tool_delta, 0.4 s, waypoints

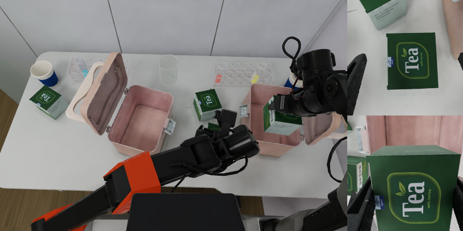R 326 571 310, 3 94 34, 99 3 -15, 69. L 151 654 274, 21 66 72, 96 0 -29, 100. Camera 776, 2 89 46, 100 -2 0

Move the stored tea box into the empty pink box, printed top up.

R497504503497498500497 L495504499501502500501
